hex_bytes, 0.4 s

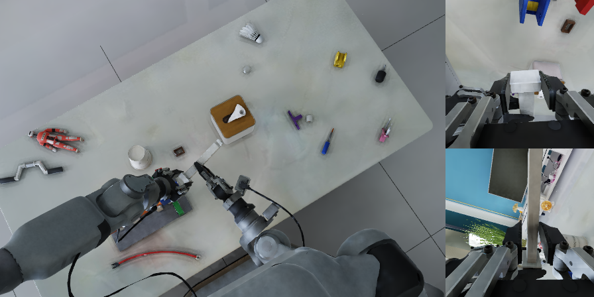R -67 1136 238, -69 3 73, 24 95 19, 23. L -102 1159 207, 42 84 34, -68 4 73, 34. Camera 1365, 0 97 24, 100 0 0

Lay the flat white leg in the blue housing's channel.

7FF8066DE800800800C51800800800800800800FFF
